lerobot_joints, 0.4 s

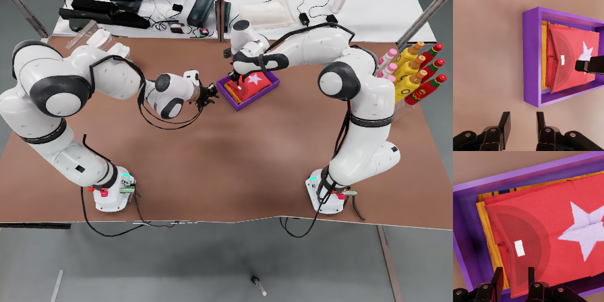R joints 20 38 22 -90 -20 123 27, 542 -103 119, 4 -6 -100, 40 -91 7, 31. L joints -37 14 -16 -142 -4 193 -82, 391 35 172, 37 -50 -79, 46 -64 62, 28. Camera -245 -20 1088, 36 -1 -93, 1 -100 1
{"right_j1.pos": 19.8, "right_j2.pos": 38.2, "right_j3.pos": 22.4, "right_j4.pos": -90.0, "right_j5.pos": -20.3, "right_j6.pos": 123.0, "right_j7.pos": 27.4, "right_grip.pos": 36, "left_j1.pos": -37.0, "left_j2.pos": 13.6, "left_j3.pos": -16.5, "left_j4.pos": -142.1, "left_j5.pos": -3.9, "left_j6.pos": 193.3, "left_j7.pos": -82.3, "left_grip.pos": 33}

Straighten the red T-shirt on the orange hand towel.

{"right_j1.pos": 9.3, "right_j2.pos": 24.2, "right_j3.pos": 28.3, "right_j4.pos": -101.9, "right_j5.pos": -13.5, "right_j6.pos": 126.7, "right_j7.pos": 13.0, "right_grip.pos": 35, "left_j1.pos": -37.0, "left_j2.pos": 13.6, "left_j3.pos": -16.5, "left_j4.pos": -142.1, "left_j5.pos": -3.9, "left_j6.pos": 193.3, "left_j7.pos": -82.3, "left_grip.pos": 32}
